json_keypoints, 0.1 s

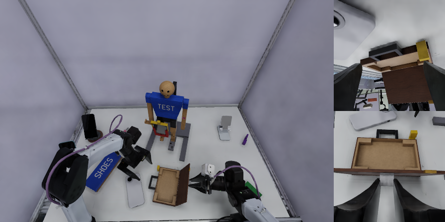R 171 -131 105, 21 95 -21, 98 -21 3, 20. L 254 98 63, -11 -24 -96, 81 -59 5, 90. Camera -79 -18 836, 69 -1 -72, -2 -100 0
{"right": {"points": [145.0, -245.6, 130.1, 151.0, -126.8, 104.3, 190.2, -135.4, 105.5]}, "left": {"points": [267.7, 126.6, 179.1, 298.5, 65.4, 66.2, 209.7, 129.9, 60.6]}}

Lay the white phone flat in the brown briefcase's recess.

{"right": {"points": [144.1, -245.4, 128.6, 153.4, -127.6, 102.0, 186.0, -134.8, 102.2]}, "left": {"points": [248.5, 134.2, 185.7, 274.0, 74.8, 70.6, 204.6, 159.8, 63.9]}}
